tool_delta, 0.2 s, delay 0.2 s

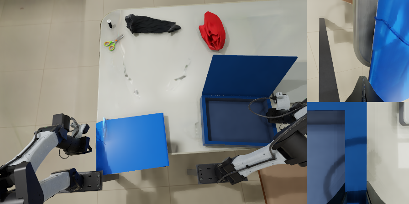R 549 904 255, 1 94 34, 100 1 -4, 17. L -307 895 91, 35 93 -11, 93 -35 9, 0. Camera 952, -2 94 34, 100 2 0

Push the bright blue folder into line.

R534498435504508502483 L526516526508514505500
